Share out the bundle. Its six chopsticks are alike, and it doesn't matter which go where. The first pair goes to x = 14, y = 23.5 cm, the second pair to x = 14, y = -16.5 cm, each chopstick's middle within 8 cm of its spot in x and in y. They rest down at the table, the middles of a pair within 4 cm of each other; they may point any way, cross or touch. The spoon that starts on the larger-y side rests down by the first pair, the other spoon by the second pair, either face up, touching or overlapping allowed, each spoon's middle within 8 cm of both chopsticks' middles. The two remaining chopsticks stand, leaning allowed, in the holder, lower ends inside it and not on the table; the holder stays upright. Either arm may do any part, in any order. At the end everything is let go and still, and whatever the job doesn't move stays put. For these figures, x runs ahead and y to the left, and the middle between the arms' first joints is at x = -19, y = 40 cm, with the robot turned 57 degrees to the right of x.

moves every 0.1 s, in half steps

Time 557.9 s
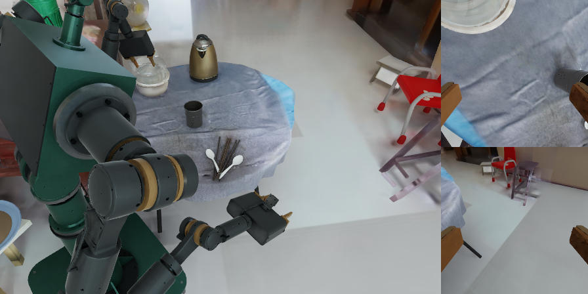C543 R543692392570537561565503424072e434673298 L417672561524595518596480478072e384673518

L507502498e502500499
R496506501 L527506492498502501500e508498494
R496506501 L552512482495502503500e517494490
R498504500 L577518471495504505500e525492483
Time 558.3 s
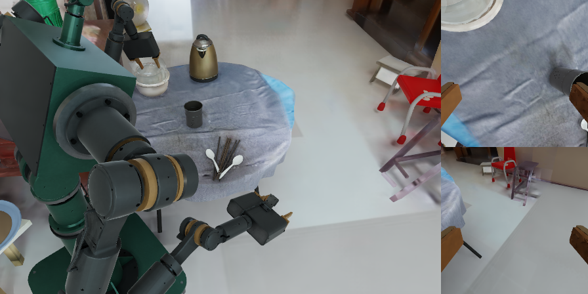C543 R543692391570537561565503424072e434673298 L425673559523596516596481477072e386672517

L596524459496506507500e532490477
L612528445496508509500e538486472
L622532429496508509500e542482469
L628536413498508510500e545480466
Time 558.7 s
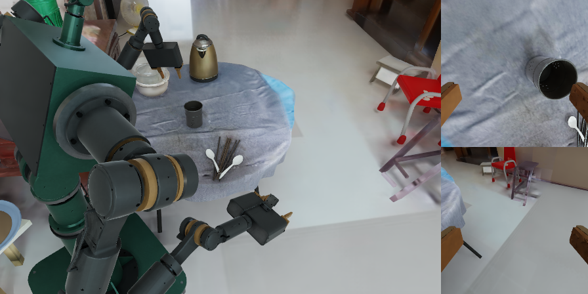C543 R543692391570537561565503424072e434673298 L450680546518598513595486473072e394669511

L629540399500510510500e546476462
L626540388504510509500e549472458
L615540382506508508500e548470456
L603540379508508508500e546468455
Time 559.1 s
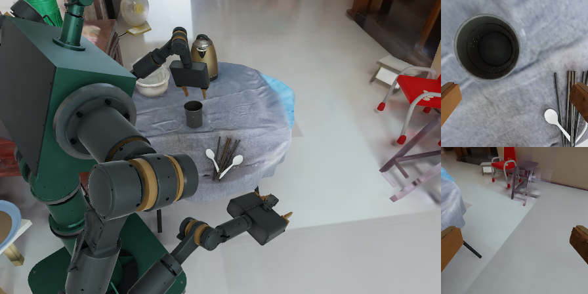C543 R543692392570537561565503424072e434673298 L476689523513598514594492467072e404663503

L591538380511506507500e545464457
L579536387513506505500e541464456
L566534398514504503500e537466457
L553530410515502499500e530468460
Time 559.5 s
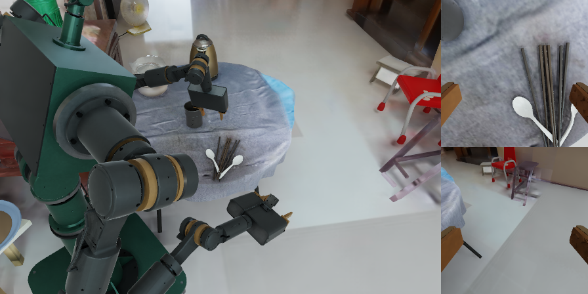C543 R543692391570537561565503424072e434673298 L492696500511597523593498463072e412656494

L541526423513502499500e525472465
L531522438513502499500e522472468
L525516455511500498500e517478473
L518510469509500498500e513484480
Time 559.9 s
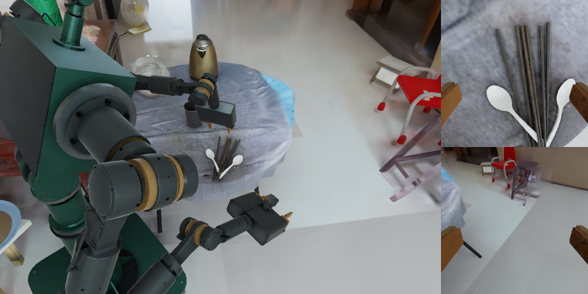C543 R543692391570537561565503424072e434673298 L498701488512595530593500463072e416651488

L508506483e506492491
L501502494e503498497
hold
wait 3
L508510510502502499500e500502502
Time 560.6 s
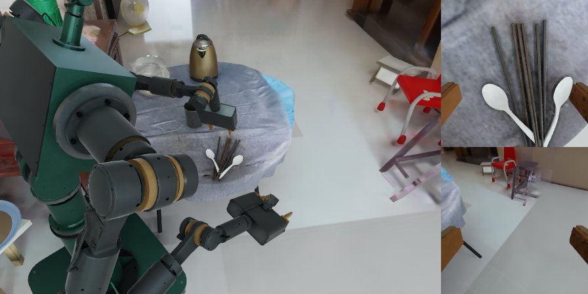C543 R543692391570537561565503424072e434673298 L499702487513594531593500462072e417650488

L528540538508510494500e493510513
L543570570515518489500e486518523
L544590593521524489500e482524531
L537594595521528491500e480524532
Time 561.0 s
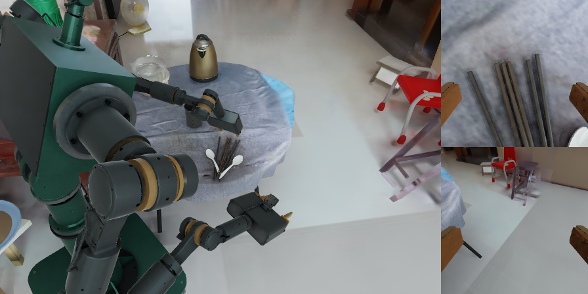C543 R543692391570537561565503424072e434673298 L509716502527588539585497448072e414653492

L526580582517526496500e483520527
L512552552513516499500e490510516
L504520519504506499500e496504507
L499504504
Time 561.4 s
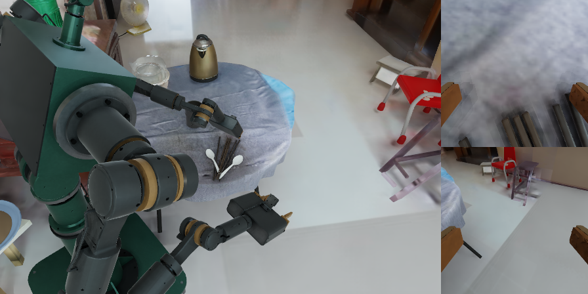C543 R543692391570537561565503424072e434673298 L511725511532585542580499440072e412656495

hold
hold
hold
hold
L500502500502500500465
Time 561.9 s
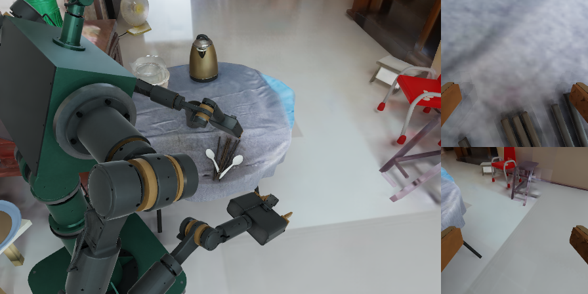C543 R543692391570537561565503424072e434673298 L511726511532585542580500440068e412656495

L502504500502500500465
L500504500500500500474
L500504498500500500486e497506477
L500506500500500500495e498506475
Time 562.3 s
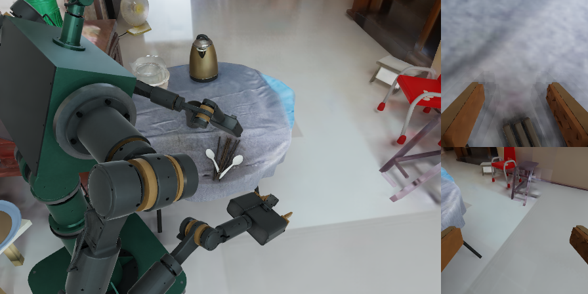C543 R543692391570537561565503424072e434673298 L512726512532584543580500439040e412656493

L499508494
L500506498
L500504500
L500504500
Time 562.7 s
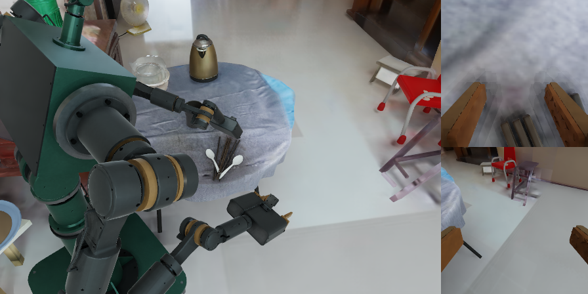C543 R543692391570537561565503424072e434673298 L511728511532585542580500439039e412656492

L500506498
L500506498e501498486
Le501498486
hold
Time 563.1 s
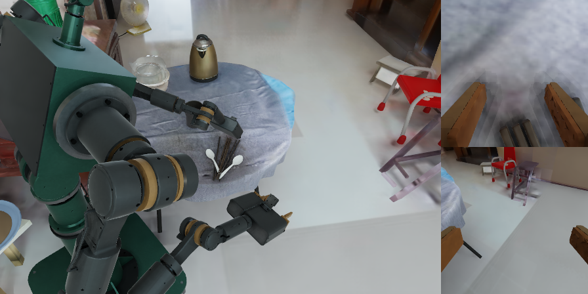C543 R543692391570537561565503424072e434673298 L512728512532584543580500440038e412656491

hold
hold
hold
L500502498500500500485
L500506498500500500485
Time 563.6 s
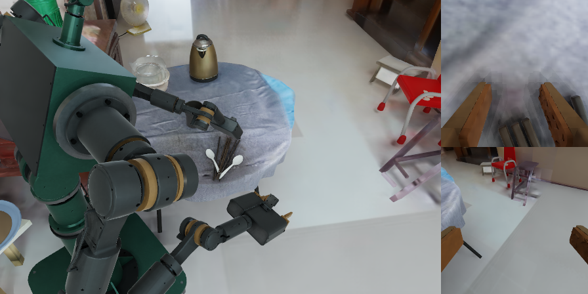C543 R543692391570537561565503424072e434673298 L512728511532585542580500439029e412656490

L498506489500500500492
L495502478
L495500476
L495502478
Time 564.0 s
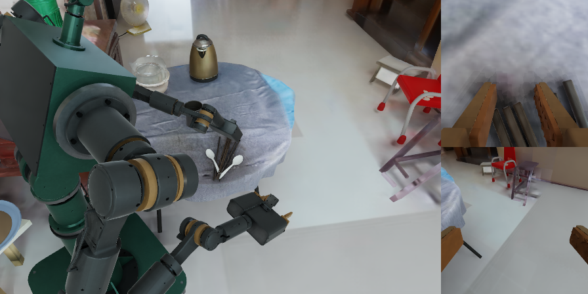C543 R543692391570537561565503424072e434673298 L511728508532584543579500439024e412657489

L496504483
L497504485
L497502485
L497500485
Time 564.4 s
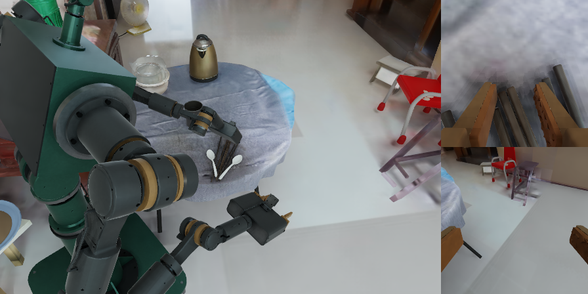C543 R543692391570537561565503424072e434673298 L511728505532584543580500439024e411658487

L497502487
L498502489
L498502489
L496502491
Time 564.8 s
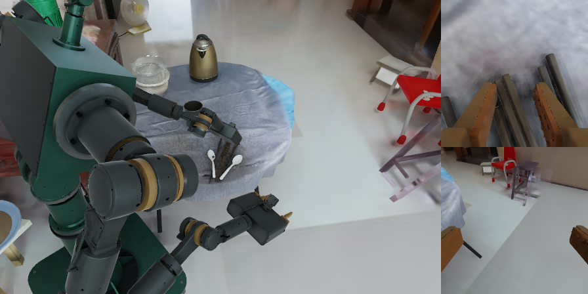C543 R543692391570537561565503424072e434673298 L510728503533584543579500439024e411658486

L496502491
L498502491e499500485
L499502496e499498485
L498504500
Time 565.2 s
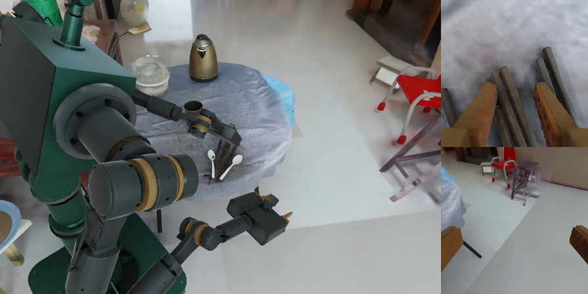C543 R543692391570537561565503424072e434673298 L510728502533584543580500439024e411658484

L501502504
hold
L501500504
L501500504
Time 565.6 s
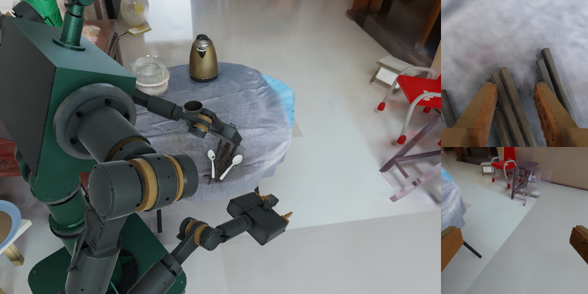C543 R543692391570537561565503424072e434673298 L510728502533584543579500439024e411658484

L501500504
L501500506
L501500506
L501500506
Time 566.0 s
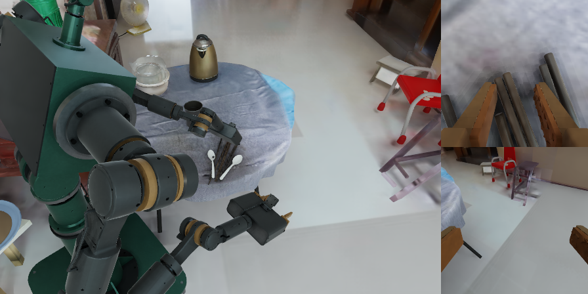C543 R543692391570537561565503424072e434673298 L510728503533584542580500439024e411658485

L501500504
L501500504
L501500506
L499500504
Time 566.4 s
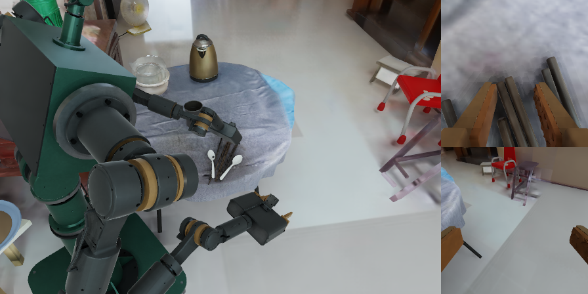C543 R543692391570537561565503424072e434673298 L511728504533585542580500439024e411658485

hold
L500502500
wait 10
L500502500
hold
L500504500
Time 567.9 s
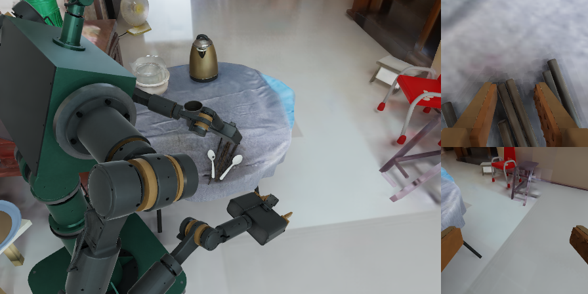C543 R543692391570537561565503424072e434673298 L511728504533584543579500439024e411658485

L500500500
L500500500
hold
L500500500
L498498500
L496496499
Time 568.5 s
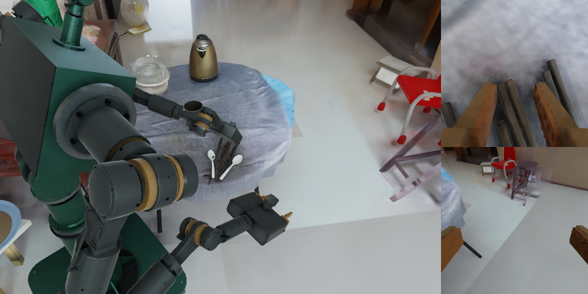C543 R543692391570537561565503424072e434673298 L511728504533584543580500439024e411658485

hold
L500500498
L500502500
L500502500500500500484
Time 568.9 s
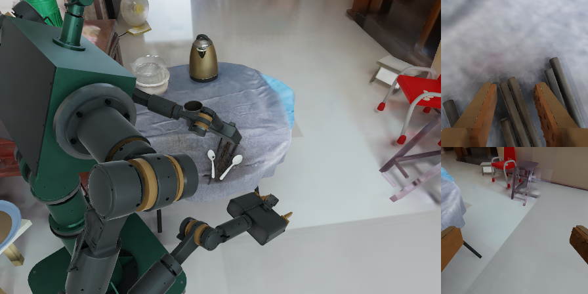C543 R543692391570537561565503424072e434673298 L510728504532584543580500439020e411658485

L500500498500500500484
L500500500500500500492
hold
hold
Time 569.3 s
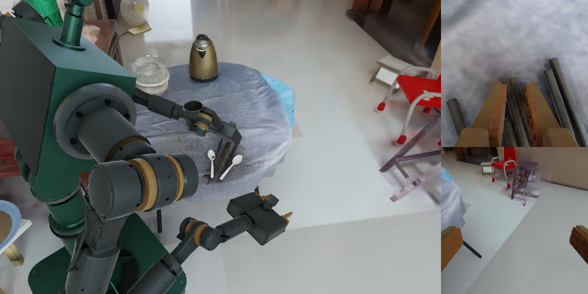C543 R543692391570537561565503424072e434673298 L510728504532584543580500439012e411658485

hold
L500486500500500500504
L500472500
L500482498
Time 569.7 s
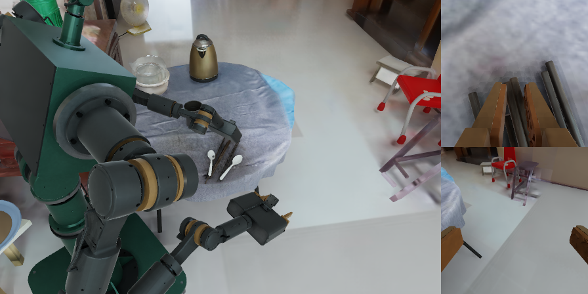C543 R543692391570537561565503424072e434673298 L510725504532584543580500439011e410659485

L500496500
hold
hold
hold
L489456510504498499500
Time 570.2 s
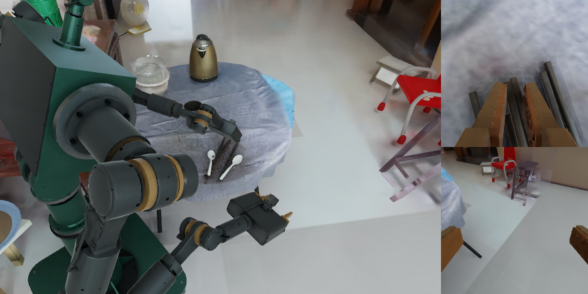C543 R543692391570537561565503424072e434673298 L509724504532584543580500440011e410659485

L477412517509496498500
L467404525513492497500
L460406531517488496500
L453412534522484495500
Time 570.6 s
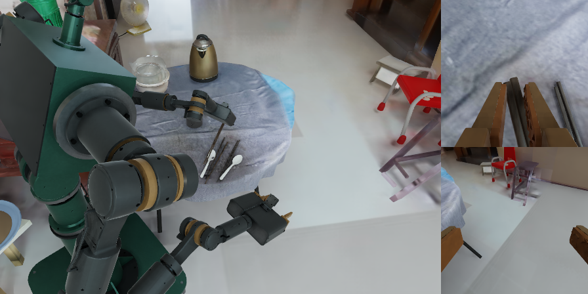C543 R543692391570537561565503424072e434673298 L502704510530578555584506446011e406664486

L448414537524484495500
L446418538528482494500
L445422540530480495500e485514484
L447428541530480495500e486514480
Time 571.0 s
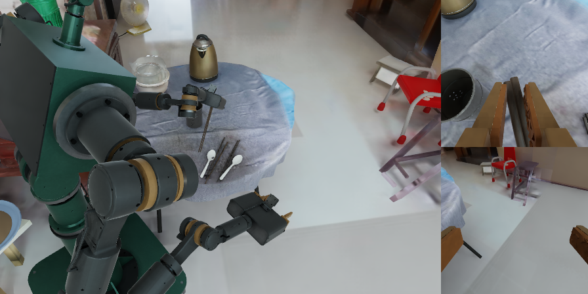C543 R543692391570537561565503424072e434673298 L490686519523563574591513461011e403667486

L446436536528480494500
L448438537530480495500
L450440537530480495500
L452442536530480495500e489510495
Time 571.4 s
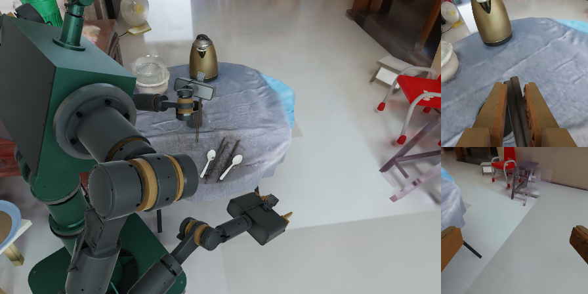C543 R543692391570537561565503424072e434673298 L478672527512544589596516479011e401668487

L452444536530480495500e488510491
L451452531528480494500
L451450533530480495500
L452450536532480495500
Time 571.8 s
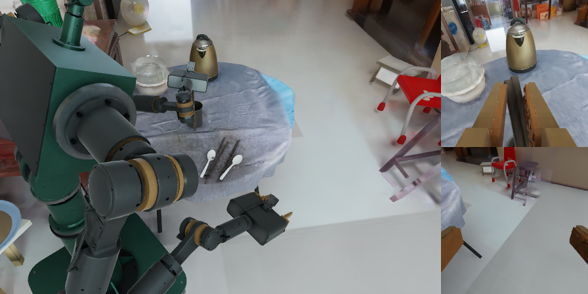C543 R543692391570537561565503424072e434673298 L469663534501526597599515495011e400670488

L454452536530480495500e491508510
L455452534530480495500e490508506
L454458530530480495500
L453456532530480495500
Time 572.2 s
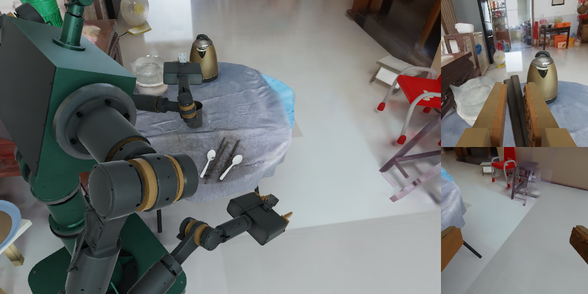C543 R543692391570537561565503424072e434673298 L458651541485500599598509515011e398671493

L455456534530480495500
L455456532530480495500e495500530
L455456532532478495500e495498528
L475478519517488498500
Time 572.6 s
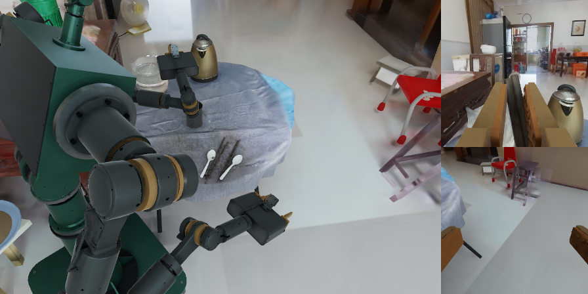C543 R543692391570537561565503424072e434673298 L449643548470480593595501531011e397671499

L495494505
hold
hold
hold
L504506501e503498497
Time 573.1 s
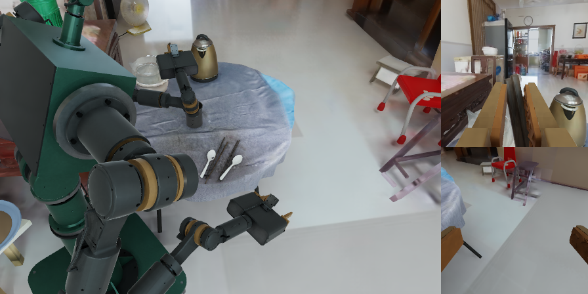C543 R543692391570537561565503424072e434673298 L449642548470479593595501531011e397670500

L511526505502498499500e509496490
L519550505e513490479
L524570504500496500500e518488469
L523582499e521484464
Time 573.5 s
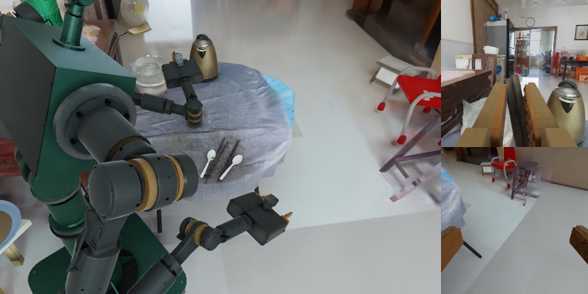C543 R543692391570537561565503424072e434673298 L452654549468478592594499533011e400669495

L518588494e519484465
L511586488498502501500e516486469
L507570487e512490474
L502544490498502501500e508494483
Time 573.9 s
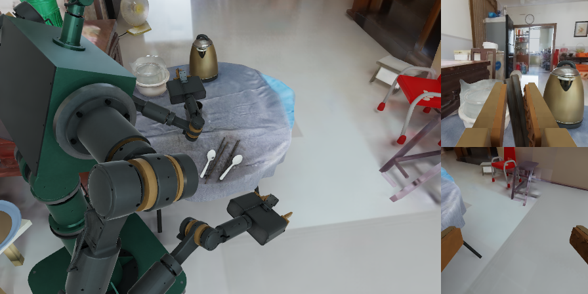C543 R543692391570537561565503424072e434673298 L454671547469479593595500532011e403666490

L501516494e501500494
hold
hold
hold
hold
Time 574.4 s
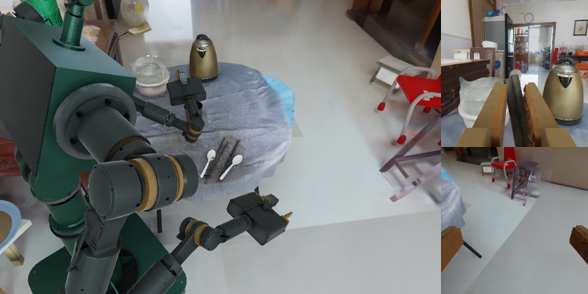C543 R543692391570537561565503424072e434673298 L455671547469480593595500532011e403666489

L500500500500500500518
L500500500500500500518
L500500500500500500512
hold
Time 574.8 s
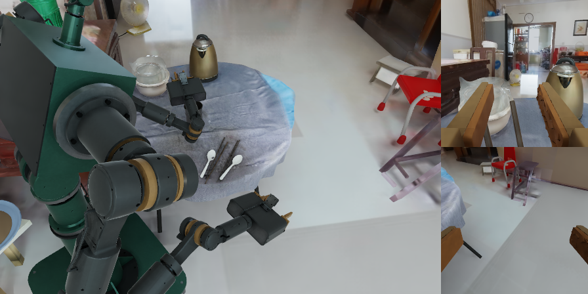C543 R543692391570537561565503424072e434673298 L455671547469480593595500532028e404666489

hold
hold
hold
L510466465
L523434431
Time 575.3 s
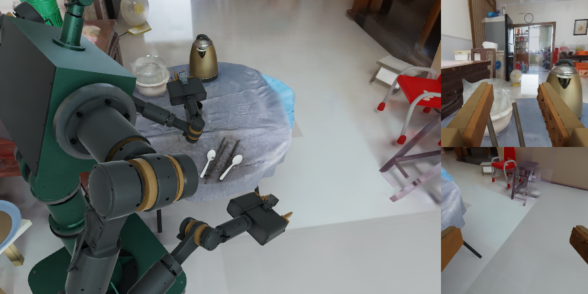C543 R543692391570537561565503424072e434673298 L456667542469480593595501532029e403666488

L510422476
L490418535
L478418556
L480416557
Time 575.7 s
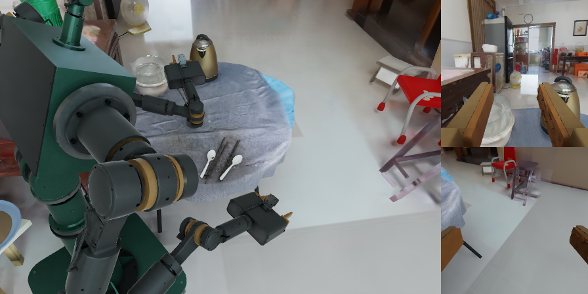C543 R543692391570537561565503424072e434673298 L455650547469480593595501532029e401668493

L482416557
L481414555
L481414555
L480414557
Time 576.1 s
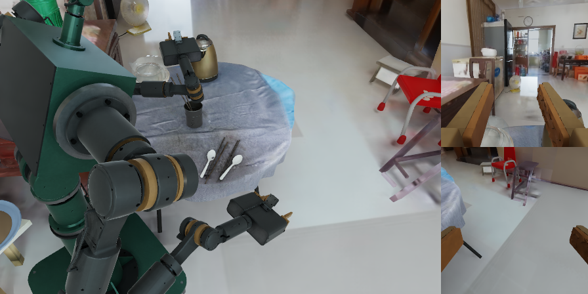C543 R543692391570537561565503424072e434673298 L451631559470480593595501531029e400667503

L488450534
L496486509
hold
hold
R494518517499500504500e503508515
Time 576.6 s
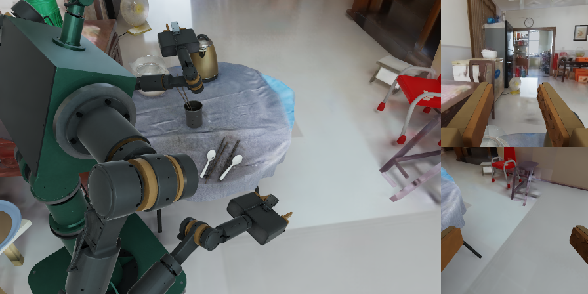C543 R543692392570538561565503424072e434674300 L450627562469479593595500532029e400666507

R477562569494498515500e509530556
R453602637490492526500e524552606
R426610698485484529500e536560649
R405588732479478526500e545550673
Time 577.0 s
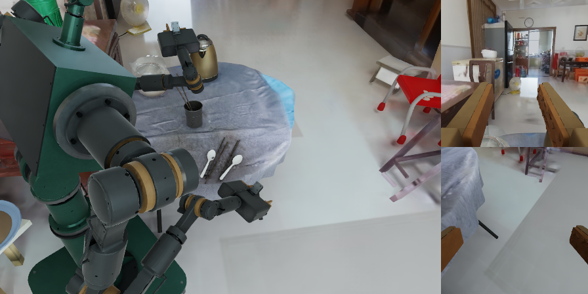C543 R531714423556557560569508428072e439683322 L450627562469479593595500532029e400666507

R395546738477472519500e549532680
R399508714477472509500e546512667
R420484664481478502500e536496634
R452480597488486497500e522492581
